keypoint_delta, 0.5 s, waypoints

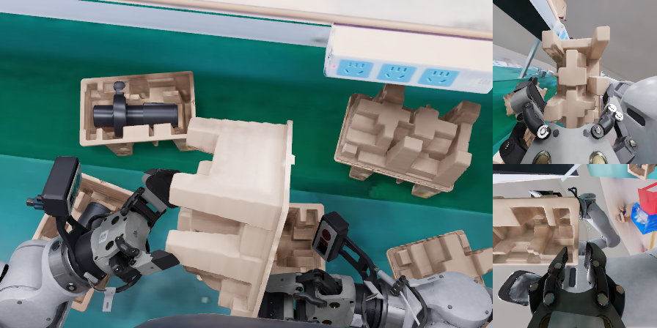R 21 691 52, -99 -9 13, -14 85 -50, 32. L -76 595 133, 84 -47 29, 1 -50 -86, 110. Camera 1042, 0 95 31, 100 0 0

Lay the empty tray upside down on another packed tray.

R540498541493623472543616492 L499548631547605474508518488
